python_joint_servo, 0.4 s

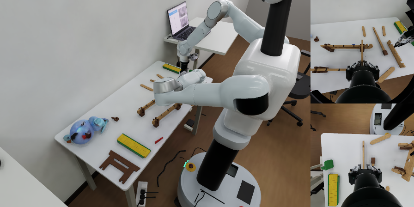R joints 46 68 -147 71 -27 36 7, 512 -378 61, 0 0 -100, -2 100 0, 29. L joints -8 -87 76 -91 -126 -2 -73, 453 -137 74, 49 -9 -86, -18 -98 0, 10. Camera -2 800 962, 41 -62 -67, -84 -55 0
right.servo_j([0.807, 1.183, -2.574, 1.233, -0.473, 0.629, 0.119])
right.gripper.move(0.029)
left.servo_j([-0.141, -1.517, 1.325, -1.580, -2.204, -0.026, -1.277])
left.gripper.move(0.010)

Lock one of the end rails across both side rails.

right.gripper.move(0.028)
left.servo_j([-0.124, -1.523, 1.339, -1.556, -2.191, -0.031, -1.259])
left.gripper.move(0.000)
